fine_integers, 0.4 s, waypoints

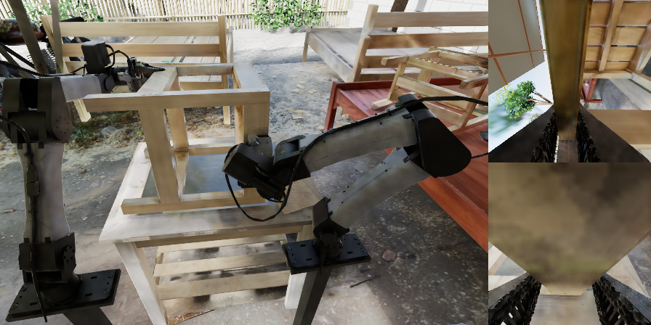R 205 -162 146, 89 -3 -45, -4 -100 -1, 65. L 494 83 334, 3 -100 0, -8 0 -100, 22. Camera -345 -37 581, 79 -14 -59, -17 -99 0
20465,-16174,14611,26629,-674,16432,6514,49439,8255,33419,1126,-21964,21928,2239

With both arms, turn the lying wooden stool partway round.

20505,-16649,11445,25604,-118,16026,2488,50242,8114,30953,2428,-22007,21776,0
